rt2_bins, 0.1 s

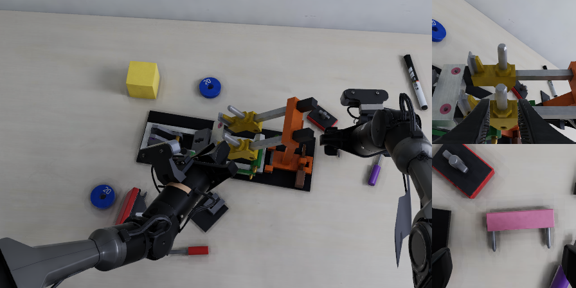R 419 -253 60, 28 5 -96, 8 -100 -3, 91. L 333 19 166, 84 -40 -36, -5 -72 69, 25. Camera -1 -14 951, 40 4 -91, 10 -99 0

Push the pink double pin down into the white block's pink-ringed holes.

0 130 127 127 128 131 128 21 128 128 128 128 128 128 190
